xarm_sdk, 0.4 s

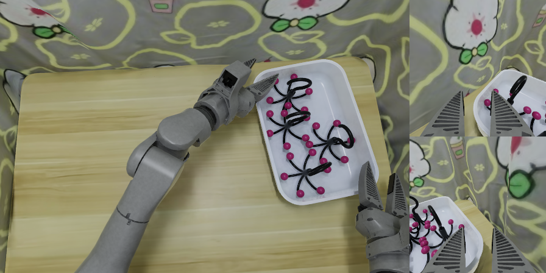R 412 -428 97, 82 -34 -46, -43 -90 -10, 60. L 685 -181 98, 61 -64 -47, -69 -72 9, 60. Camera 365 -17 777, 23 -1 -97, -5 -100 0
right.set_servo_cartesian([412.1, -428.5, 97.1, -168.3, -61.7, -36.1])
right.set_gripper_position(423)
left.set_servo_cartesian([685.1, -181.4, 98.1, 168.6, -61.7, -33.5])
left.set_gripper_position(428)

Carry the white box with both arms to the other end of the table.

right.set_servo_cartesian([411.3, -427.9, 68.5, -168.9, -61.8, -35.7])
right.set_gripper_position(414)
left.set_servo_cartesian([683.8, -182.9, 69.1, 168.6, -61.5, -33.4])
left.set_gripper_position(417)
